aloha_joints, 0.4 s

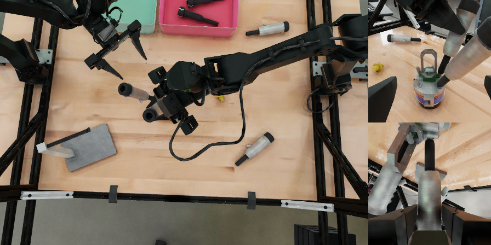R joints 13 111 78 -3 -8 -26, -137 67 148, -30 74 -60, -78 -55 -29, 30. L joints 29 82 32 4 68 44, -10 135 145, -69 -67 -26, -70 72 0, 79. Camera -309 -16 884, 20 0 -98, 4 -100 0
[0.509, 1.438, 0.564, 0.072, 1.183, 0.770, 0.99, 0.230, 1.933, 1.356, -0.052, -0.141, -0.458, 0.37]

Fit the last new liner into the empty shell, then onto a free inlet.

[0.509, 1.438, 0.564, 0.072, 1.183, 0.770, 1.00, 0.227, 1.935, 1.339, -0.034, -0.144, -0.460, 0.00]
